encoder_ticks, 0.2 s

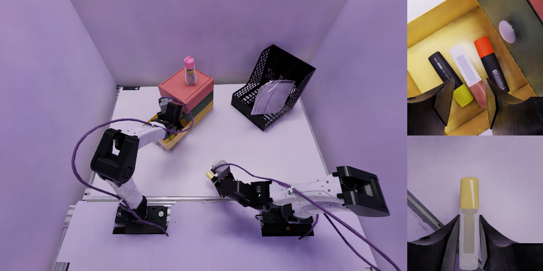R joints 81 70 26 5 32 24, 122 -16 79, 62 57 -54, 67 -74 0, 25. L joints -23 101 59 -4 -30 -28, 421 207 78, 74 25 -62, 31 -95 -1, 42. Camera -127 20 854, 52 2 -85, 0 -100 -2
2970,2846,2346,2103,2411,2319,25,1789,3196,2714,1999,1703,1725,42

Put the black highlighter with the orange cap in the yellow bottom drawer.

2970,2846,2346,2103,2411,2319,0,1792,3199,2715,1998,1703,1723,42
